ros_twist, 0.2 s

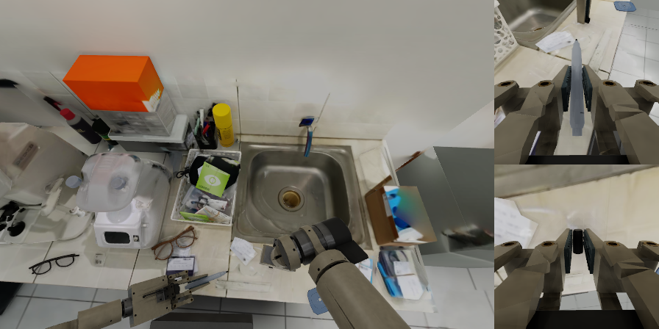R 477 -301 22, 0 0 -100, -22 -97 0, 12. L 422 -99 58, 27 -74 -61, -94 -34 0, 12. Camera 441 -234 729, 47 2 -88, 2 -100 -1

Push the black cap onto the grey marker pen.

right_twist: {linear: {x: -0.002, y: 0.036, z: 0.069}, angular: {x: 0.00, y: 0.01, z: -0.41}}
right_gripper: {position: 0.006}
left_twist: {linear: {x: 0.000, y: 0.000, z: 0.000}, angular: {x: 0.00, y: 0.00, z: 0.00}}
left_gripper: {position: 0.003}
